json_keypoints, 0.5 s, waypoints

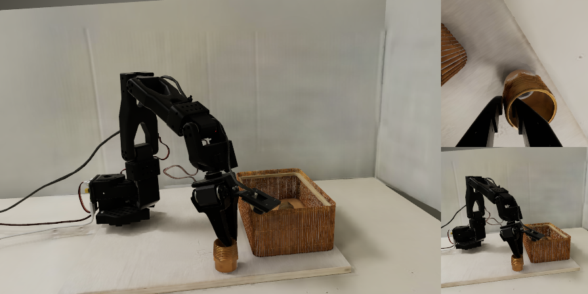R 154 -177 37, 16 -21 -96, -49 -87 10, 5. Camera 150 -634 272, 1 98 -22, 100 -3 -6
{"arm": {"points": [134.7, -152.3, 153.1, 160.4, -166.1, 36.1, 148.4, -187.6, 38.6]}}

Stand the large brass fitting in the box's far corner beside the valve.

{"arm": {"points": [149.1, -137.1, 234.9, 185.3, -159.1, 122.2, 172.1, -174.1, 122.7]}}
